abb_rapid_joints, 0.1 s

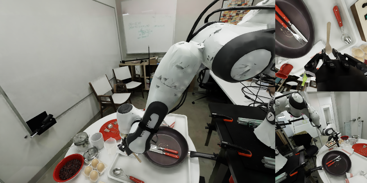R joints 25 67 -16 -92 18 160 39, 649 86 96, 8 -11 -99, 61 79 -4, 36. Camera 400 492 712, 33 -83 -44, -94 -33 -8
MoveAbsJ [25.2,67.3,-15.6,-91.6,18.0,160.5,39.5], vmax, fine, tool0;
g_MoveTo 36.2;

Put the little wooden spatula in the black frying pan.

MoveAbsJ [19.1,59.3,-10.0,-105.5,15.7,170.1,25.3], vmax, fine, tool0;
g_MoveTo 0.0;
